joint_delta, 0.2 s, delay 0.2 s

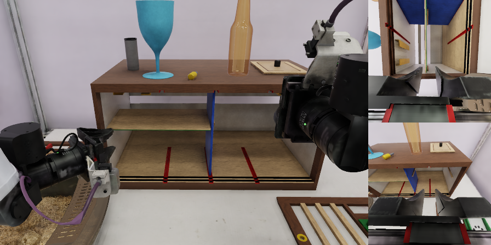R joints 49 50 27 22 48 0, 287 -176 256, 100 1 1, 1 -100 0, 31. L joints -6 97 16 79 39 89, 367 188 153, 71 -71 -2, -3 0 -100, 39. Camera -145 6 425, 92 2 -40, 2 -100 0

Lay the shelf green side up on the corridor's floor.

R500500500500500500499 L469527539505456506501
